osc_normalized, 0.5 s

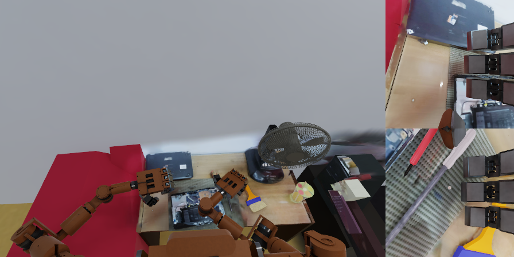R 508 -223 15, -4 16 -99, 19 97 15, 30, tips -135 -56 127, -128 -89 123, -105 -116 121, -87 -145 112. L 412 194 166, 3 25 -97, 87 -48 -9, 37, tips -135 63 125, -131 104 124, -107 130 124, -84 155 114. Camera -61 17 1226, 67 -3 -74, -6 -100 -1

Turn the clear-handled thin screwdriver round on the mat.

[0.000, 0.003, 0.053, 0.000, 0.002, 0.000, 0.38, 0.001, 0.006, 0.006, -0.044, -0.037, 0.012, -0.044, -0.040, 0.015, -0.032, -0.031, 0.010, 0.000, 0.000, 0.000, 0.000, 0.000, 0.000, 0.40, 0.000, 0.000, 0.000, 0.000, 0.000, 0.000, 0.000, 0.000, 0.000, 0.000, 0.000, 0.000]
